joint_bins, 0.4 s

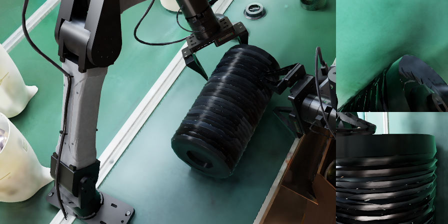R joints 51 136 86 32 -20 81, 348 133 76, 28 91 -29, -4 -29 -96, 98. L joints -10 126 105 -72 24 -50, 398 263 69, -11 -39 -91, 67 -71 22, 98. Camera -114 -41 706, 43 45 -78, 48 -85 -22

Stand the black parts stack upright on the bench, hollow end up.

131 130 130 129 137 129 255 124 128 129 129 128 121 254
